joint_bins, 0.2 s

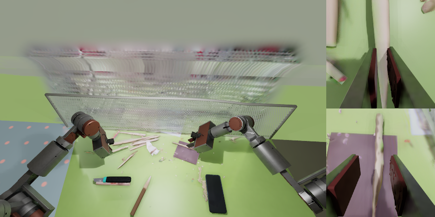R joints 136 -72 -128 -66 64 73 -48, 542 -144 60, 20 55 -81, 94 -34 0, 29. L joints -109 -81 125 -94 -24 96 29, 503 302 38, 6 -16 -98, -92 -40 1, 9. Torso joints 84. Base. Camera 61 -1 814, 71 1 -71, 1 -100 -1

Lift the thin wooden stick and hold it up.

128 128 128 128 128 128 128 90 126 128 128 124 127 133 126 0 128 128 128 128
